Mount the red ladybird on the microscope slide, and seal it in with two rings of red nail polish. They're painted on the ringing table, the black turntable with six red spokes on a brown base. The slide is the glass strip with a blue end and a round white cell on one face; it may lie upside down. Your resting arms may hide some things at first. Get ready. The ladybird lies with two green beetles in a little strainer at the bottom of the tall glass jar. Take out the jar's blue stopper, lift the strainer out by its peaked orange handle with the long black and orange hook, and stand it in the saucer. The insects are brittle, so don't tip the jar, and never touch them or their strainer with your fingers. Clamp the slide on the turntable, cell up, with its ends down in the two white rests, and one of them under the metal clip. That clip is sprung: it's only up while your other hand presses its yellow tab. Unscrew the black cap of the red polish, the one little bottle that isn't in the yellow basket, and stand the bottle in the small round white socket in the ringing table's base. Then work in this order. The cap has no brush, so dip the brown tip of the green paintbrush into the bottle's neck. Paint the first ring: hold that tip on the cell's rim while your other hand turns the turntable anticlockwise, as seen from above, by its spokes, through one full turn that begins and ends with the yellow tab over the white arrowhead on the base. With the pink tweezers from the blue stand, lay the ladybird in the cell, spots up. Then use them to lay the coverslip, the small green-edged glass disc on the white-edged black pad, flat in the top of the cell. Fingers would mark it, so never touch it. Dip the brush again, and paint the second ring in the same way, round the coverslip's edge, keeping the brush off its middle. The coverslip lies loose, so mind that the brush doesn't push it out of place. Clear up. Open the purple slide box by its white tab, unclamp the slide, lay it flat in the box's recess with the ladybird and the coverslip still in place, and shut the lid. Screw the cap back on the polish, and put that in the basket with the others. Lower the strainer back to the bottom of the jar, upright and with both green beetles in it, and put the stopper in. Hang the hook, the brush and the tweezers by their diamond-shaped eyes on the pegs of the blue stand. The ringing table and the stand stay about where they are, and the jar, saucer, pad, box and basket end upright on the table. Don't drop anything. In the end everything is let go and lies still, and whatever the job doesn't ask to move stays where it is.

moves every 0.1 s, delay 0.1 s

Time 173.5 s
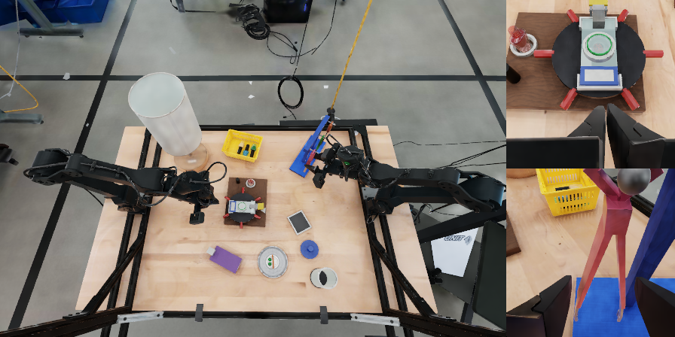C565 R551709353429552546554499584044 L466709312564577498498499400000

hold
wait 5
R510499494
R520501486
R526499489
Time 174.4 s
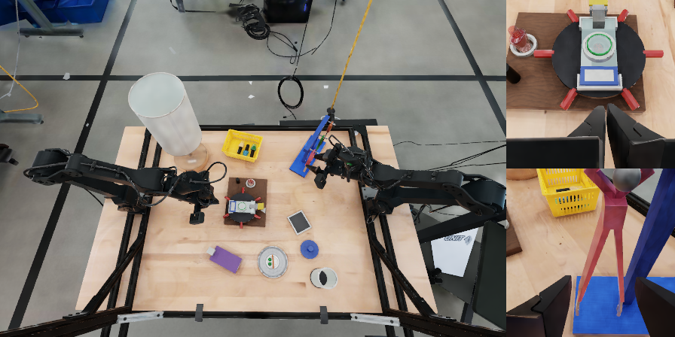C565 R554709350428552546554499584044 L466709312564577498498499400000

R526495496499500499500
R522490508
R517486516
R514483521
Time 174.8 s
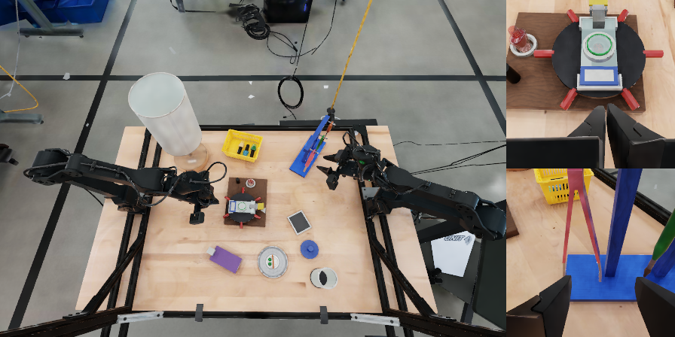C565 R563705353429553546554499584044 L466709312564577498498499400000

R514484521
R513485520500500500488
R513485519499500499488
R507491511499500500492
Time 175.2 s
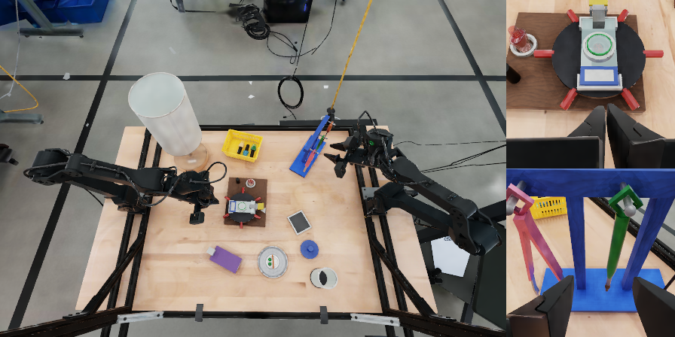C565 R569699361429553547555500584034 L466709312564577498498499400000

R502497503
hold
hold
hold
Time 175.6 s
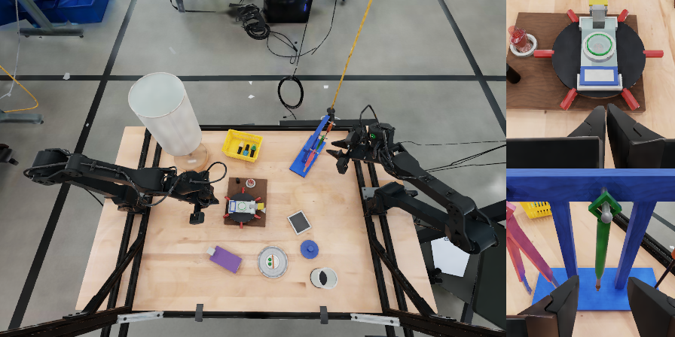C565 R569699362429554546555500584033 L466709312564577498498499400000

hold
R494500505
R488500508
R486498509
R492499506
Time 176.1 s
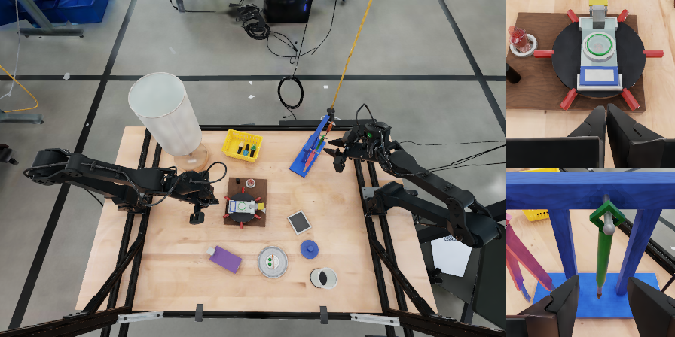C565 R566699364429554546554500584033 L466709312564577498498499400000

R494499505
R494500505
R493499505
R494499504
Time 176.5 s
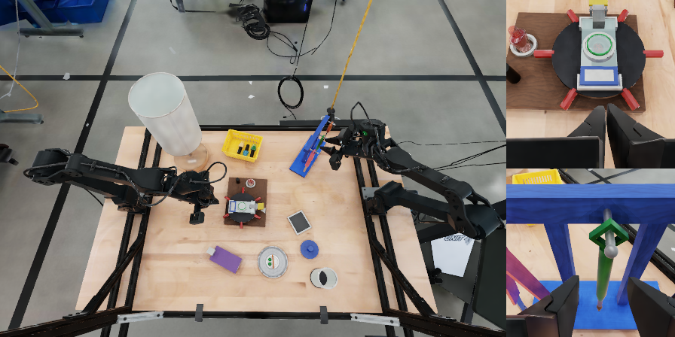C565 R563698366429554546554500584033 L466709312564577498498499400000

R496499503
R496500503
R496500503
R495499503
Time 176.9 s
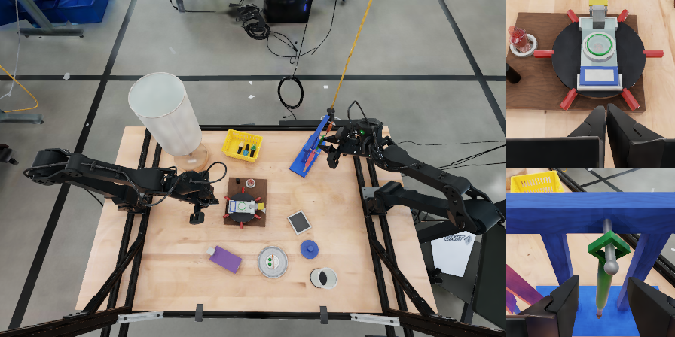C565 R561698367429554545554500584033 L466709312564577498498499400000

R497499502
R499500501501500500468
R500500500501499500468
R500500501500500500481
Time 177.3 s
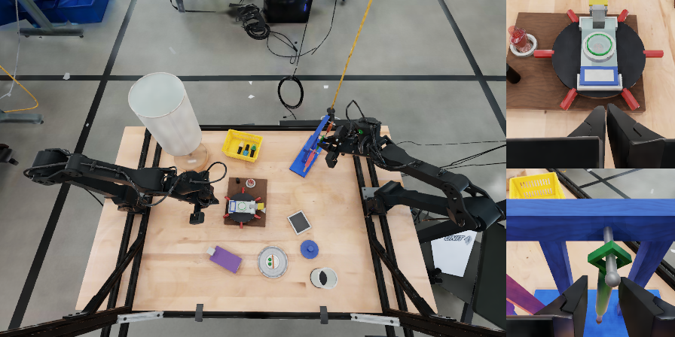C565 R561698368429554546554500584010 L466709312564577498498499400000

R500500500500500500492
R500500500500500500492
R500500500500500500492
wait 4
R500498500
R500497500
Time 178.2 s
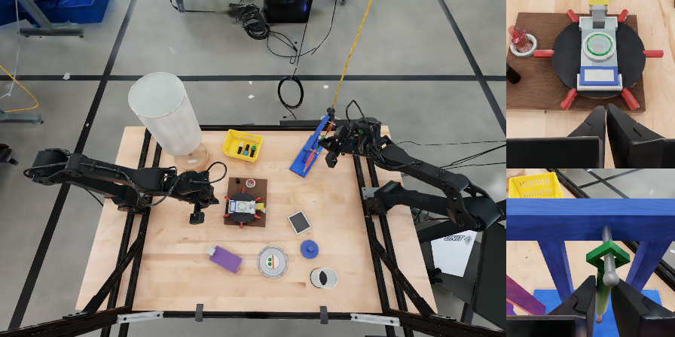C565 R561698368429554546554500584009 L466709312564577498498499400000

R501496499
R503497497
R507499495
R510500493
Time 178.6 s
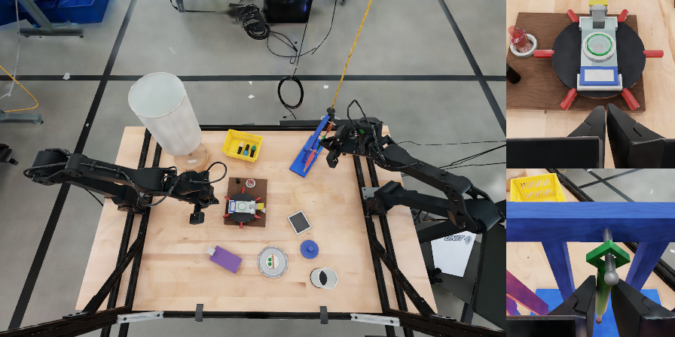C565 R562697367429554546555500584009 L466709312564577498498499400000

R514500490
R517500488
R517488480500498500492
R514476473500496500492
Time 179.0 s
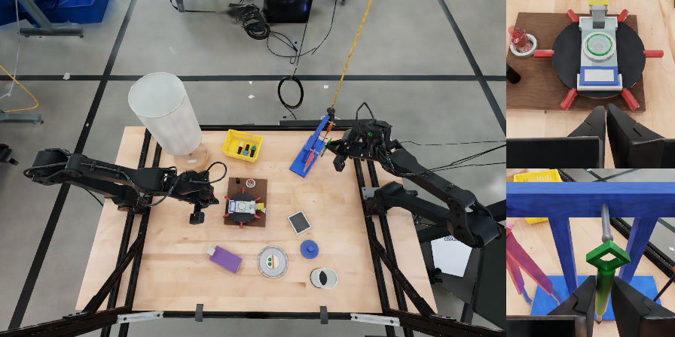C565 R569694360429554545553500585010 L466709312564577498498499400000

R503466467500494500492
R494463465499493499492
R487468470500494500492
R485476476500495500492
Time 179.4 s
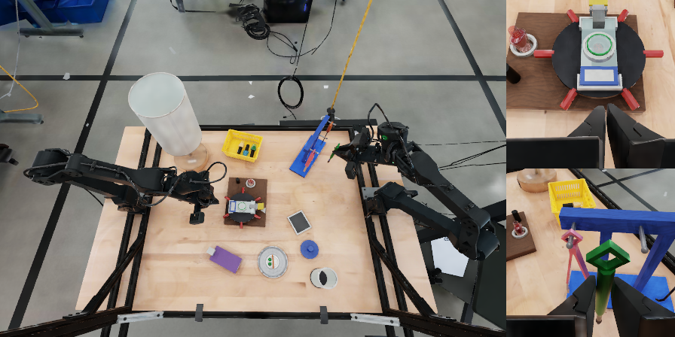C565 R567682348425555538546500589010 L466709312564577498498499400000

R478483480500494500492
R472486482500494500492
R471488484500495501492
R469494488500496500492
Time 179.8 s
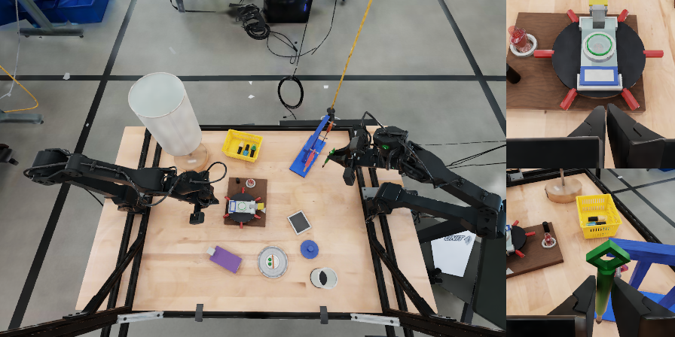C565 R558675341422553533539500592010 L466709312564577498498499400000

R466498490500496500492
R464500491500495500491
R477500495
R477502496500497501491
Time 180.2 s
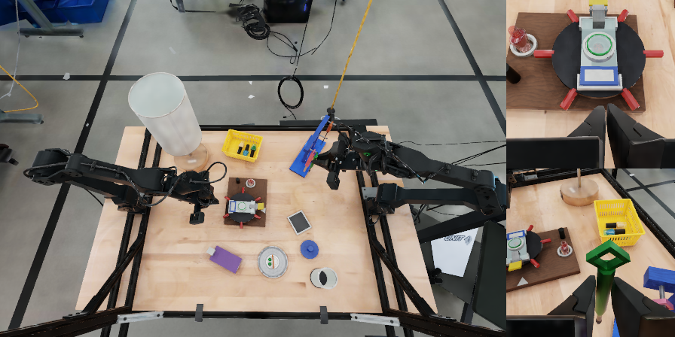C565 R545676337421555528533500594010 L466709312564577498498499400000

R469505497500497501491
R463507496500496500491
R476504498
R476505499500498500491
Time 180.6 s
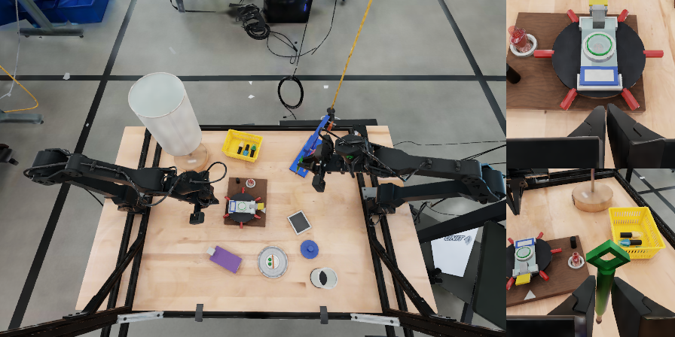C565 R533679336420555524528500596010 L466709312564577498498499400000

R470508500501498501491
R464509499501497501491
R476506500
R476507500500498500491
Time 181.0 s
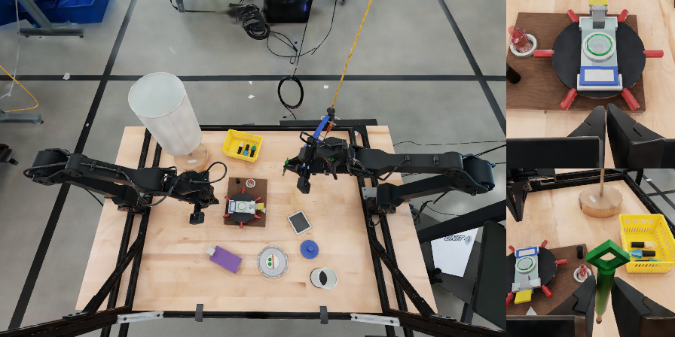C565 R522682336419554522526499597010 L466709312564577498498499400000

R470510500500497500491
R465511500500497500491
R477507500
R477509502500498500491
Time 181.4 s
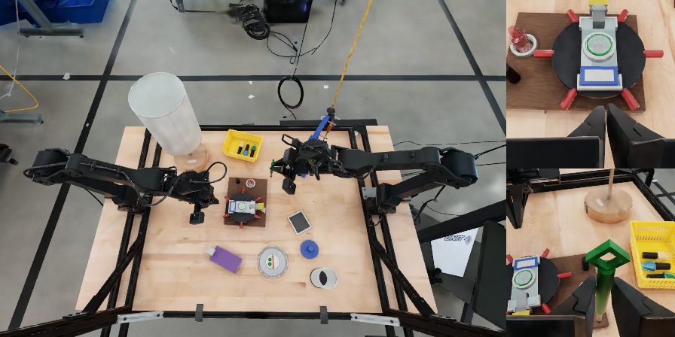C565 R511686336419555520523499597010 L466709312564577498498499400000

R474509502
R474510502500498500491
R479508502
R486505502
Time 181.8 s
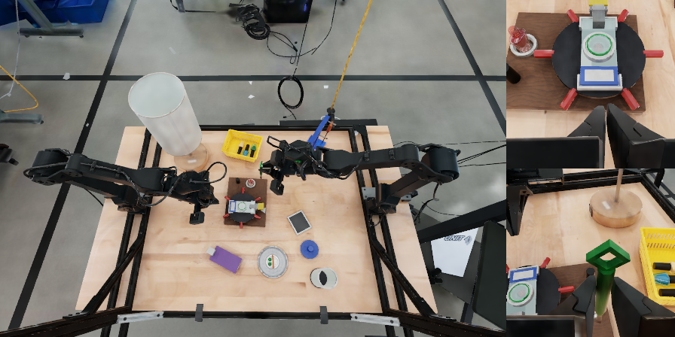C565 R502690337418555518521499598010 L466709312564577498498499400000

R488504501500499501491
R489504501
R490504501
R492502501500499500491
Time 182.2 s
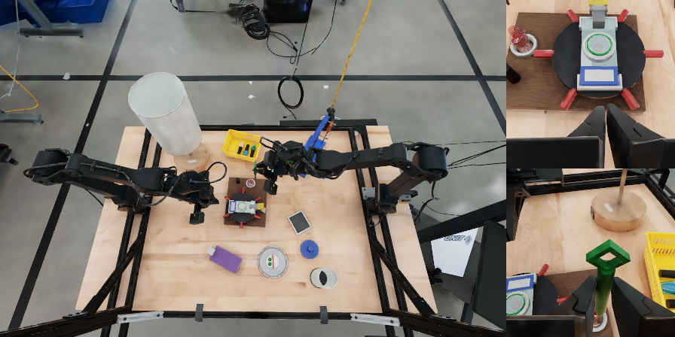C565 R498692337418554518521499598010 L466709312564577498498499400000

R493502500
R494502500
R495502501
R495501500
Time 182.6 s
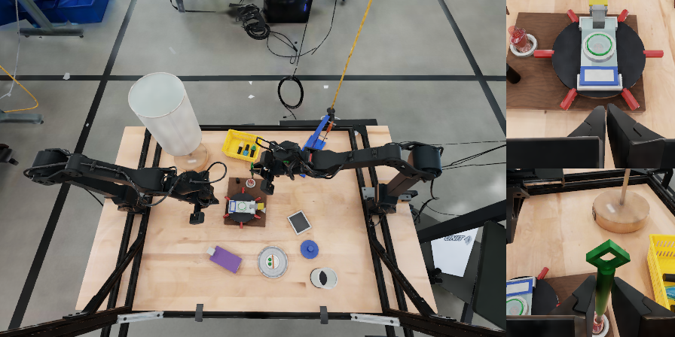C565 R496693338418555517520499598010 L466709312564577498498499400000

R495501500
R496501501
R498501501
hold
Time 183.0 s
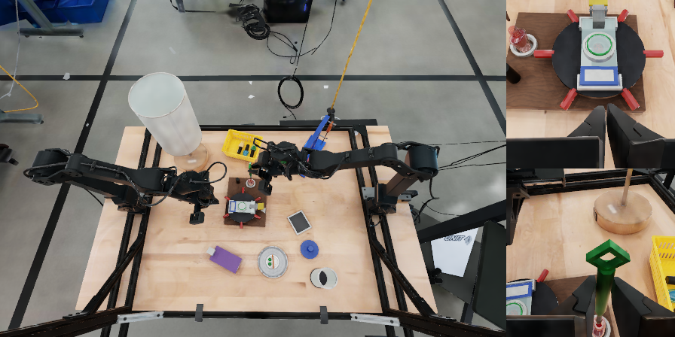C565 R494694337418555517520499598010 L466709312564577498498499400000

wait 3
R500504500500499500491
R500507501499499501491
R500509501
R500508501
